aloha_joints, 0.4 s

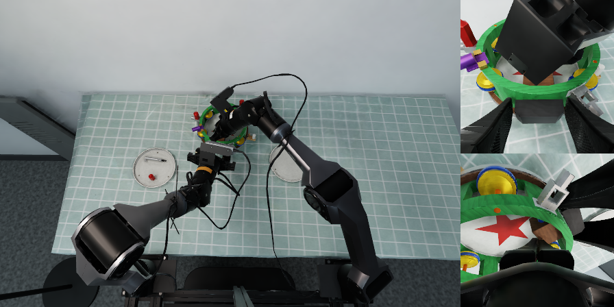R joints 36 136 -124 19 58 -18, 424 100 114, 15 49 -86, -77 60 20, 0. L joints -42 98 -37 -47 -31 24, 367 99 105, 83 -19 -53, -21 -98 1, 54. Camera 36 50 851, 39 1 -92, 2 -100 0
[-0.727, 1.703, -0.651, -0.817, -0.546, 0.424, 0.55, 0.631, 2.375, -2.171, 0.335, 1.012, -0.315, 0.00]

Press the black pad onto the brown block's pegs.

[-0.728, 1.700, -0.644, -0.819, -0.546, 0.423, 0.55, 0.622, 2.386, -2.186, 0.336, 1.015, -0.313, 0.00]
